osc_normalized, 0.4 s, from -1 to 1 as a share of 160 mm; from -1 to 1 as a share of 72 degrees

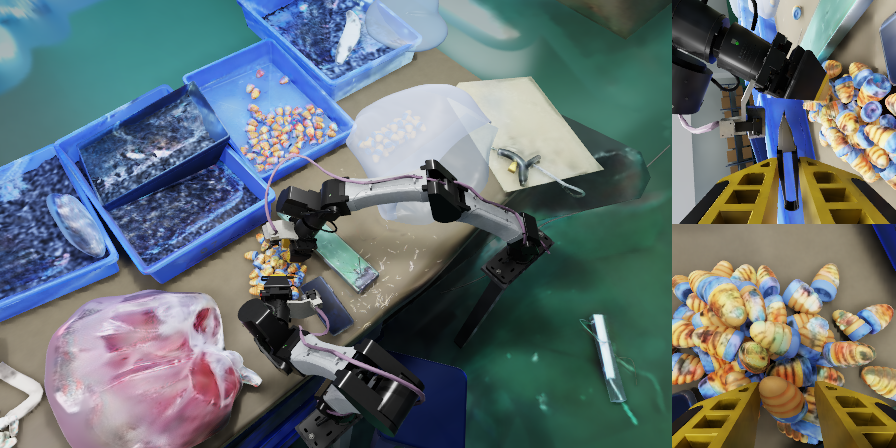R 385 166 54, 19 48 -86, 92 -40 -2, 37. L 294 252 138, 73 -61 -32, -27 17 -95, 13. Camera -168 474 1188, 40 -34 -85, -64 -77 0

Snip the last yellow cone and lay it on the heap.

[0.044, -0.273, 0.191, -0.024, 0.166, -0.348, 0.23, 0.000, 0.000, 0.000, 0.000, 0.000, 0.000, 0.79]
